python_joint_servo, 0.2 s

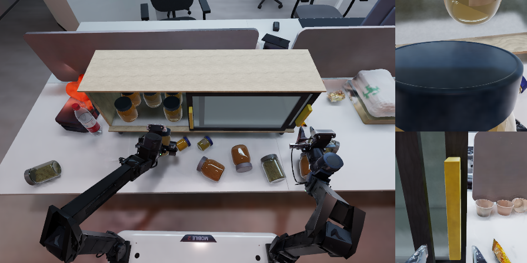R joints -30 92 39 55 -29 1, 437 -447 212, 100 1 1, 1 -100 0, 37. L joints -26 86 59 -13 -18 -11, 410 164 148, 76 -5 -65, -10 -99 -4, 86. Camera 6 -15 891, 52 2 -85, 2 -100 -1
right.servo_j([-0.517, 1.603, 0.685, 0.965, -0.509, 0.011])
right.gripper.move(0.037)
left.servo_j([-0.452, 1.509, 1.037, -0.228, -0.312, -0.186])
left.gripper.move(0.086)

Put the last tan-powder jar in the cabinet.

right.gripper.move(0.036)
left.servo_j([-0.407, 1.473, 0.929, 0.133, -0.330, -0.094])
left.gripper.move(0.065)
